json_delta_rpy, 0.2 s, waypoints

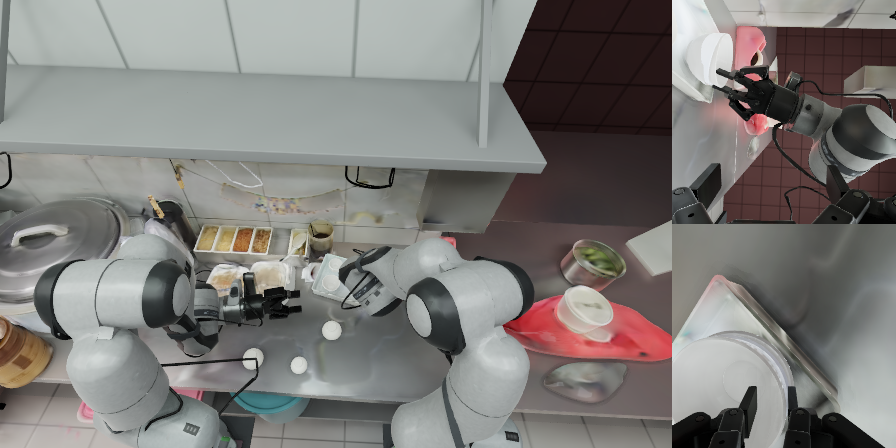R 483 -176 64, 33 17 -93, -82 -44 -37, 29. L 360 58 203, 20 -98 -2, 2 -2 100, 88. Camera -130 -54 1144, 65 1 -76, 4 -100 2

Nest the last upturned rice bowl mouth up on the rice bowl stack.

{"right": {"position": {"x": -3.0, "y": -1.0, "z": 6.2}, "rotation": {"roll": 0.0, "pitch": 0.0, "yaw": 0.2}, "grip": 0.32}}
